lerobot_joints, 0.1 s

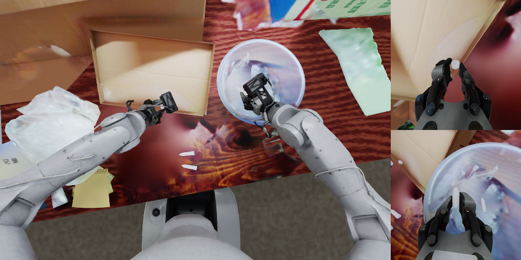R joints -52 -35 41 -97 -32 -5 30, 511 -189 147, 61 50 -61, 61 -79 -4, 15. L joints 34 -45 -12 -98 55 -5 -41, 466 127 93, 49 -33 -81, -85 -40 -35, 15. Camera 300 1 850, 10 -1 -99, 0 -100 1
{"right_j1.pos": -51.8, "right_j2.pos": -35.0, "right_j3.pos": 40.8, "right_j4.pos": -96.8, "right_j5.pos": -31.6, "right_j6.pos": -4.8, "right_j7.pos": 29.7, "right_grip.pos": 13, "left_j1.pos": 34.4, "left_j2.pos": -45.0, "left_j3.pos": -12.4, "left_j4.pos": -97.7, "left_j5.pos": 55.3, "left_j6.pos": -5.1, "left_j7.pos": -40.5, "left_grip.pos": 13}

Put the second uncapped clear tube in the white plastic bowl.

{"right_j1.pos": -45.3, "right_j2.pos": -42.6, "right_j3.pos": 35.5, "right_j4.pos": -82.3, "right_j5.pos": -41.9, "right_j6.pos": -9.6, "right_j7.pos": 31.6, "right_grip.pos": 0, "left_j1.pos": 32.9, "left_j2.pos": -51.6, "left_j3.pos": -17.6, "left_j4.pos": -83.7, "left_j5.pos": 41.7, "left_j6.pos": -8.7, "left_j7.pos": -49.4, "left_grip.pos": 0}
